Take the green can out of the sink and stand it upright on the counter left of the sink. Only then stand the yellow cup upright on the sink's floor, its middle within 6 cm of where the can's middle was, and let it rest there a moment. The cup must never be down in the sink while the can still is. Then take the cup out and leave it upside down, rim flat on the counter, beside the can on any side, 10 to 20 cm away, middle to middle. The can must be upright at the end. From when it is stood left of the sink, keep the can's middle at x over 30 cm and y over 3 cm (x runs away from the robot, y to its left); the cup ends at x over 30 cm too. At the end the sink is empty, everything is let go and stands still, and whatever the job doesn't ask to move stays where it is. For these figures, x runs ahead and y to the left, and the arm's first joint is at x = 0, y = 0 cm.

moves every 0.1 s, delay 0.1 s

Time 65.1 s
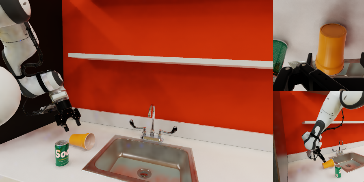C508 R421586439547586483533501594086e398462352

R512527495
R516537497501498500500
R519543498
R521546499
R517539502
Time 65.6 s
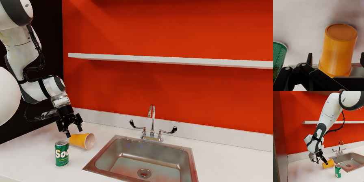C508 R426594435547586481533502594086e398463354

R513531504
R508519507503499500460
R504512508503499500460
R502507508503499500460
R501506508502499500460
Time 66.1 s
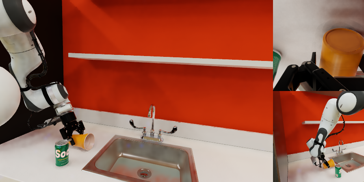C508 R429601434547586482533502594070e399466356

R501506507502499500460
R501506507502499500460
R501506507502499500460
R502506506
R502506505
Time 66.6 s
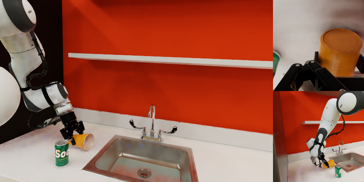C508 R429601435547587483532502595065e399466356

R502506504
R502506504
R502499503
R502491503
R502486503502500504490
R502480503504500508490
R501474501507500519490
R500469497510500530490
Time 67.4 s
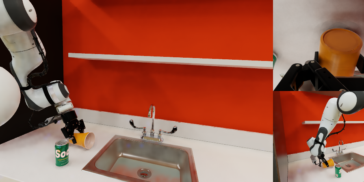C508 R430600437544589486532499595065e401464356

R499465492512500538490
R499461490513499542490
R498460488514499543490
R496461488515498543490
R495471489516498543490
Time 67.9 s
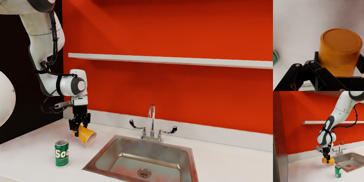C508 R430590439499600500534500594065e421451349

R495480490517498542490
R496490493517498541490
R495496494516498541490
R492499497516498542490
R491501502517498542490
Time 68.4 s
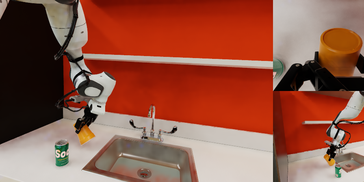C508 R431584435449584518534501594065e441448343

R492503507516499539490
R493503512515499537490
R494502515513500531490
R494501516512500526490
R495503516509500518490
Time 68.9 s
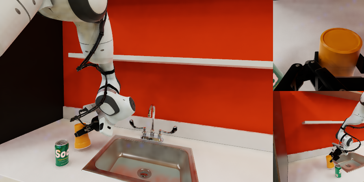C508 R430586432419551528533502594065e457456346

R495504515507500512490
R495503513505500507490
R495502512504500505490
R496501511503500504490
R498502509503501504490
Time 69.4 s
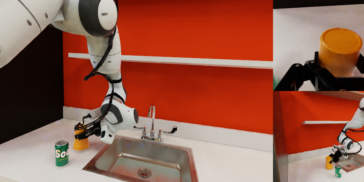C508 R429589434414542529533501595065e463463349

R499502508503501504490
R499502507503501503490
R499502507502501503490
R499502507502501503490
R499502507502501503490
R499502507502501503490
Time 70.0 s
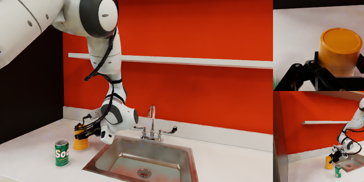C508 R429589435414541530533501594065e463464349

R499502506502500503490
R500502504
R500502502
R501502500
R501502499
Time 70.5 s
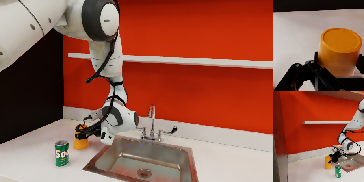C508 R428589436413538531533500594065e464466350

R501502499
R501502499
R501502499499500499522
R501502499499500499522
R501502499499500499522
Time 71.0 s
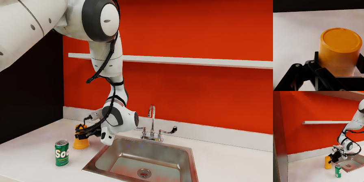C508 R428589436412537531533500594068e464466350

R500500500500500499516
R499497501500500499508
R499496502
R499496502
R499497501
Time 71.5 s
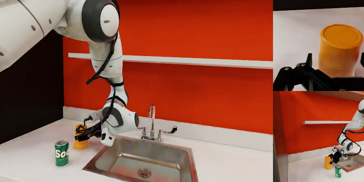C508 R429590436413538530533500594087e464466351

R499497500
R499497499
R499497499
R500497498
R506495495
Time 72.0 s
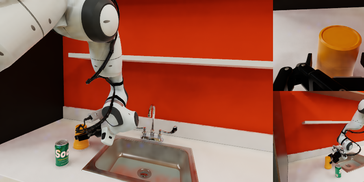C508 R429590437413539530533500594087e464466351

R512493492
R527486486
R539479480
R543466477497499496500
R541455476494499491500
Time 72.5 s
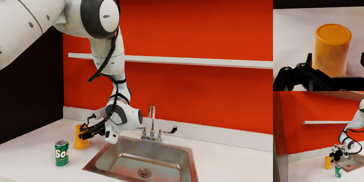C508 R436587436414540532534498594087e464463348

R530451478493499488500
R518450480492498486500
R508461482493498488500
R503475484494499490500
R500490486495499494500
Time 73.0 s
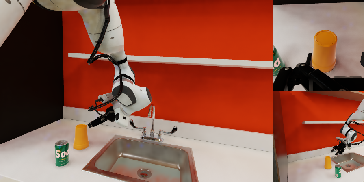C508 R447570433421553530534498594087e459451339

R500501488496499497500
R501506489497499499500
R502508491497500499500
R502507492
R501505494
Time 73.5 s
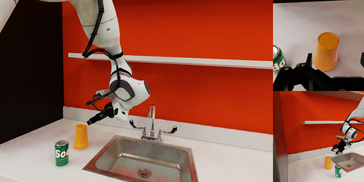C508 R447568431422556529534499594087e456448336

R501504495
R500502497
hold
hold
hold
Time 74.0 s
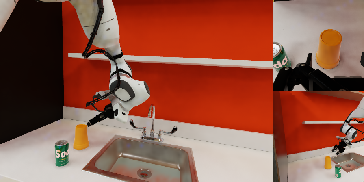C508 R447569430423557527533500594087e455448336

hold
hold
hold
hold
hold
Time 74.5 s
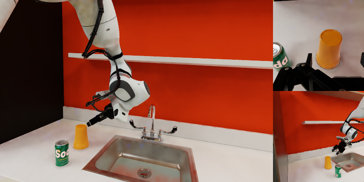C508 R447569429423557527533500594087e455448336

hold
hold
hold
hold
hold
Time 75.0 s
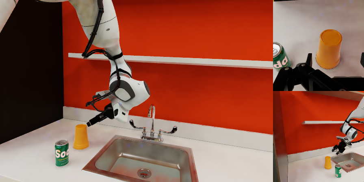C508 R447569430423557527533500594087e455448336

hold
hold
hold
hold
hold
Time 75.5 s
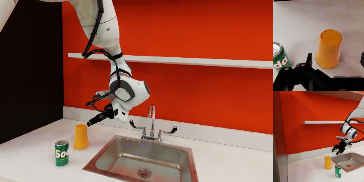C508 R447569430423557527533500594087e455448336

done
